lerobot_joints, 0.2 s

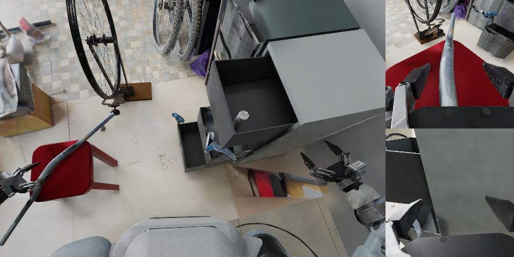R joints -126 53 121 121 65 -35 -56, 301 -448 689, 88 36 -30, 38 -92 1, 101. L joints 12 18 73 -73 -91 -27 67, 285 583 418, 68 -55 -49, -56 -82 14, 82. Camera 151 4 1300, 33 -7 -94, -3 -100 6
{"right_j1.pos": -125.8, "right_j2.pos": 53.1, "right_j3.pos": 121.1, "right_j4.pos": 120.7, "right_j5.pos": 64.8, "right_j6.pos": -35.2, "right_j7.pos": -55.9, "right_grip.pos": 100, "left_j1.pos": 11.9, "left_j2.pos": 18.1, "left_j3.pos": 73.0, "left_j4.pos": -73.0, "left_j5.pos": -90.7, "left_j6.pos": -27.3, "left_j7.pos": 67.2, "left_grip.pos": 81}

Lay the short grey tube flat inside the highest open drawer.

{"right_j1.pos": -125.8, "right_j2.pos": 53.1, "right_j3.pos": 121.1, "right_j4.pos": 120.7, "right_j5.pos": 64.8, "right_j6.pos": -35.2, "right_j7.pos": -55.9, "right_grip.pos": 100, "left_j1.pos": 11.2, "left_j2.pos": 22.7, "left_j3.pos": 69.3, "left_j4.pos": -73.2, "left_j5.pos": -91.0, "left_j6.pos": -24.2, "left_j7.pos": 71.9, "left_grip.pos": 97}
